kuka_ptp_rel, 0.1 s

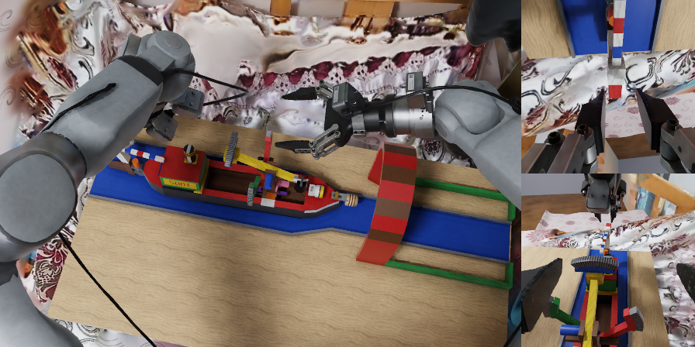R joints 30 53 -81 68 85 7 -51, 599 38 388, 10 94 -31, 99 -11 -1, 91. L joints -54 -70 118 -66 -29 23 69, 610 343 284, 6 46 -88, -99 15 1, 26. Camera 106 59 1290, 40 1 -92, 3 -100 0

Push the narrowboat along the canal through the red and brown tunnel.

R: PTP_REL {A1 1.29, A2 -2.28, A3 -0.42, A4 2.54, A5 -1.18, A6 -0.34, A7 1.27}
R: GRIP(91.2)
L: PTP_REL {A1 -1.33, A2 2.39, A3 -0.76, A4 -1.79, A5 -0.63, A6 -0.25, A7 -1.36}
L: GRIP(26.4)
